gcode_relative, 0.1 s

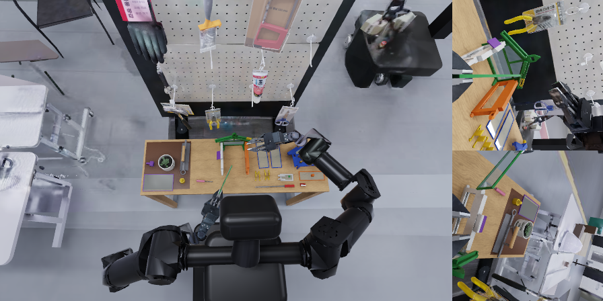R 440 -76 285, -5 90 -44, 96 17 24, 19. L 237 77 200, 90 -40 -18, -43 -89 -14, 4. Camera 63 48 1354, 32 -1 -95, -3 -100 0

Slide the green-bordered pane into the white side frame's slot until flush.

T1 G91 G1 X12.5 Y3.7 Z-1.3 A-2.7 B1.7 C-1.6 S20.1
T2 G91 G1 X-8.3 Y-1.9 Z-10.0 A-0.9 B0.9 C3.5 S0.0
